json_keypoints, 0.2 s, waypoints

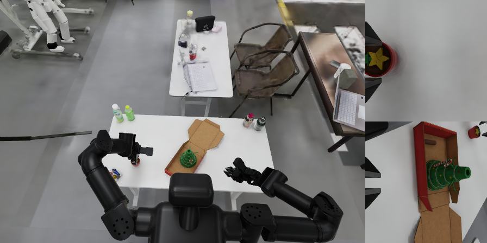R 343 -245 157, 41 58 -71, 82 -58 0, 15. L 429 337 76, 0 1 -100, -100 5 0, 46. Camera -103 28 1376, 55 1 -84, 3 -100 1
{"right": {"points": [293.7, -313.7, 241.9, 328.2, -234.5, 156.8, 357.0, -254.9, 156.8]}, "left": {"points": [428.6, 335.4, 196.1, 395.8, 338.6, 76.1, 461.9, 335.6, 76.2]}}

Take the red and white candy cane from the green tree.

{"right": {"points": [293.5, -314.4, 242.0, 327.9, -235.0, 156.9, 357.1, -255.7, 157.0]}, "left": {"points": [417.8, 313.6, 226.1, 386.8, 322.4, 105.8, 452.3, 311.0, 106.5]}}
